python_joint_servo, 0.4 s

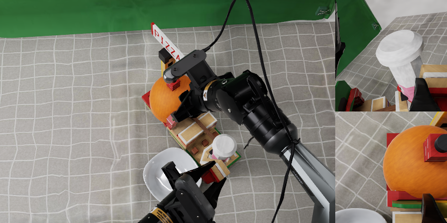R joints 30 112 -105 3 57 -5, 432 -30 178, 40 28 -87, 57 -83 0, 25. L joints -58 87 -41 -15 -29 35, 262 -59 192, 62 -75 -25, -77 -51 -38, 31. Camera 94 41 929, 38 -3 -92, -7 -100 0
right.servo_j([0.525, 1.949, -1.826, 0.047, 0.991, -0.080])
right.gripper.move(0.025)
left.servo_j([-1.012, 1.521, -0.715, -0.257, -0.507, 0.613])
left.gripper.move(0.031)

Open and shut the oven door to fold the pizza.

right.gripper.move(0.012)
left.servo_j([-1.109, 1.563, -0.697, -0.476, -0.631, 0.957])
left.gripper.move(0.018)
